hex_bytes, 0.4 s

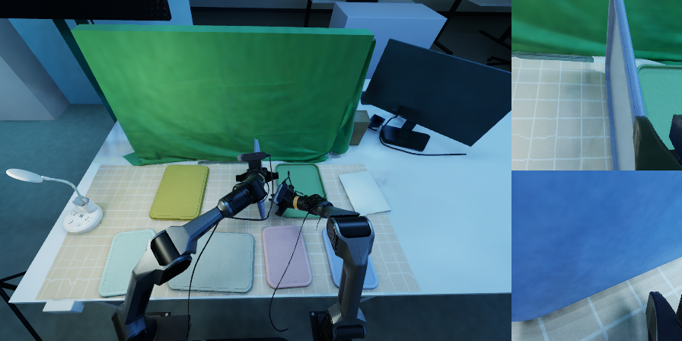R 92 828 512, -66 58 49, 45 -22 87, 14. L 23 633 505, 9 62 78, 99 -14 0, 21. Camera 870, 2 78 63, 100 -2 0

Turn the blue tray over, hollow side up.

8F18F973D80190C58BA2D8098537FD7D581B7BCCD8
